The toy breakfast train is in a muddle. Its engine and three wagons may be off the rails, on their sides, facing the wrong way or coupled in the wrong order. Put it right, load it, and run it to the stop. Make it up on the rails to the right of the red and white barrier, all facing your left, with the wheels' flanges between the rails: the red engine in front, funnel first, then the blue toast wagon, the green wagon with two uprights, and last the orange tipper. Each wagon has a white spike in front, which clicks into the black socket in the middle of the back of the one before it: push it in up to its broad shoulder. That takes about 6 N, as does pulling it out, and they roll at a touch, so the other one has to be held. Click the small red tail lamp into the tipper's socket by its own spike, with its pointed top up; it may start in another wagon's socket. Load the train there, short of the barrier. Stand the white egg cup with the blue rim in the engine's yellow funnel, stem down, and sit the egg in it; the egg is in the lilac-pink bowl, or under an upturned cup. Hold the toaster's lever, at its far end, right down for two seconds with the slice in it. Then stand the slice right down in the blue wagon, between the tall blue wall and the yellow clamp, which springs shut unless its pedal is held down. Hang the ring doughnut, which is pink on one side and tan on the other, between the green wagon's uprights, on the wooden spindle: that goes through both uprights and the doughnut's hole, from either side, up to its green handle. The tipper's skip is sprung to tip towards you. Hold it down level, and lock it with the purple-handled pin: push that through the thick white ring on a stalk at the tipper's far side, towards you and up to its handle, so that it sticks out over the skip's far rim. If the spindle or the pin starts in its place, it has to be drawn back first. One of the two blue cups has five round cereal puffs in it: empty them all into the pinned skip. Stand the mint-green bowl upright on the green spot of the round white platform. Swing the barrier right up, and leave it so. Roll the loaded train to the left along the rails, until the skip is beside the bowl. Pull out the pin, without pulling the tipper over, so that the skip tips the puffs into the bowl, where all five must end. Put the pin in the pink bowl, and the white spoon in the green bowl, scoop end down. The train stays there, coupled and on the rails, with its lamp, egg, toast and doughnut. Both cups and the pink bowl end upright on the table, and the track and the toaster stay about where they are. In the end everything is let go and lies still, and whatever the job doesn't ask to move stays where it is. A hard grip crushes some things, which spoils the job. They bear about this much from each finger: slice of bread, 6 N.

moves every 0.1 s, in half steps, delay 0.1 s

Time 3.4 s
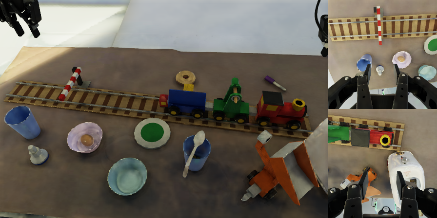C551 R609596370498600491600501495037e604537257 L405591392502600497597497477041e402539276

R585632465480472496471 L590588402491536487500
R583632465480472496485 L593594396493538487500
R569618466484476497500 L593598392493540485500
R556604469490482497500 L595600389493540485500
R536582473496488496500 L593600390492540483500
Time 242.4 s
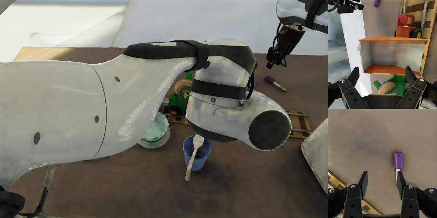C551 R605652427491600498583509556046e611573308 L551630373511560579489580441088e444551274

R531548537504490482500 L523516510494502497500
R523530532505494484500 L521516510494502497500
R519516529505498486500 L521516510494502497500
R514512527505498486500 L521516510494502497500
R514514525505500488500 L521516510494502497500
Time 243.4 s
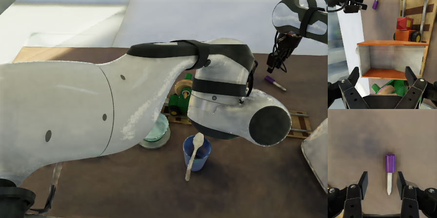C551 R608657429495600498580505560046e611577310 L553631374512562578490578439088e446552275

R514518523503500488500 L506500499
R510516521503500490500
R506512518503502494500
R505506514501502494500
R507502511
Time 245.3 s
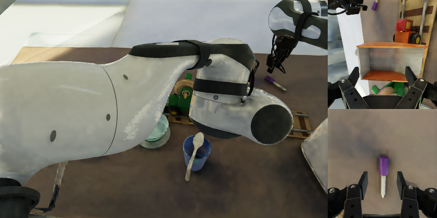C551 R610659432499600499579501561046e610580312 L554632374512562577490578438087e446553275

R502550502 L500500500500500500460
R502556504 L500500500500500500460
R502546502 L500500500500500500460
R502540502 L500500500500500500460
R502530500 L500500500500500500465
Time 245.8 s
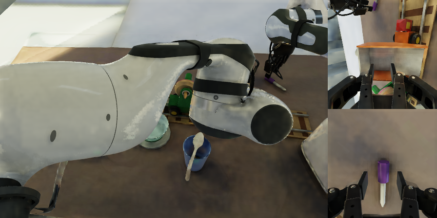C551 R610667432499600498579502561046e610583313 L554632374512562577490578438027e446553275

R502526500 L500500500500500500481
R502520498 L500500500500500500493
R502520498
R502520498
R502522498
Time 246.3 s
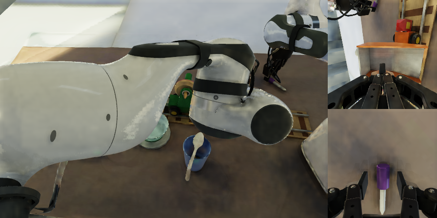C551 R610671432499600498579502561046e610584314 L554632374512562577490578438001e446553275

R502524500
R502518500
R502512500
R502506500
R502504500
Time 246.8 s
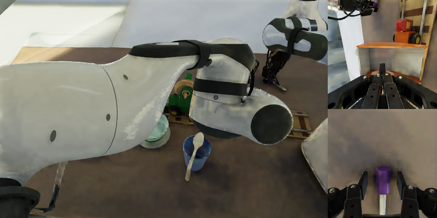C551 R610674432499600498579502561046e610585314 L554632374512562577490578438001e446553275

hold
R502502496
R502498496
R502496496
R502494496
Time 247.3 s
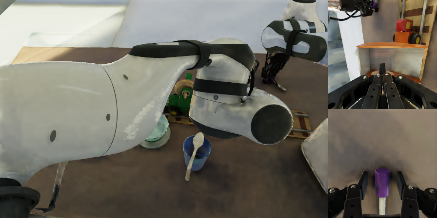C551 R610675432500600499580500560046e610585314 L554632374512562577490578438001e446553275

R502494496
R502494496
R502494496
R500494496
R500494496
R500494496
R500494496
R500494496
R500494496
R500496496
R500498496
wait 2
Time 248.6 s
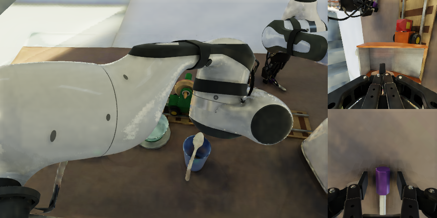C551 R610674432500600499580500560046e610584314 L554632374512562577490578438001e446553275

hold
hold
hold
R502500502502500500460
R502500502502500502460
R500500500500500502460
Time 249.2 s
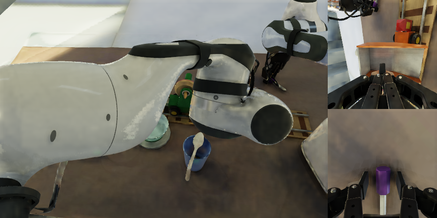C551 R610674432500600500580500560036e610584314 L554632374512562577490578438001e446553275

R500500498500500502471
R500498498500500502480
R500498498500500502480
R500498498500500502480
hold
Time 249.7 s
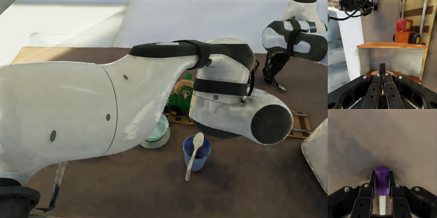C551 R610674432501600500580500560020e610583314 L554632374512562577490578438001e446553275

hold
hold
hold
hold
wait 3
R496500500
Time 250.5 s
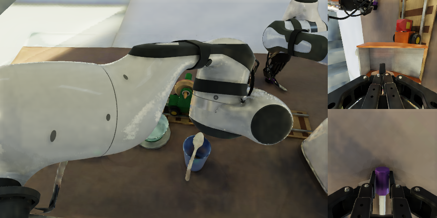C551 R611674432501600500580500560020e610583313 L554632374512562577490578438001e446553275

R496500500
R496500500
R496500500
R496500500
R496500500
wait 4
R498480500
R498458500
R498430498500506504490
R497408494499512508490
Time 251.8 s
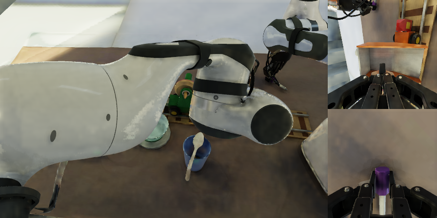C551 R610672432500600501580499560020e611582313 L554632374512562577490578438001e446553275

R497408490497514510490
R497406486498522518490
R495408486498528522490
R495426486496528522490
R491424485494530525490
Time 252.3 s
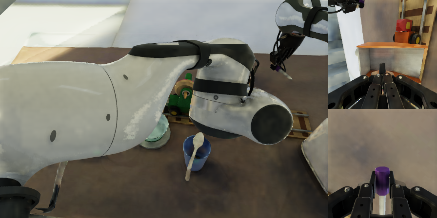C551 R610654431492600503586505551020e612575309 L554632374512562577490578438001e446553275

R483420485494534527490
R483438489494528523490
R473440490494530525490 L501512516
R459442491492534527490 L505522530
R439448493489538531490 L508534543
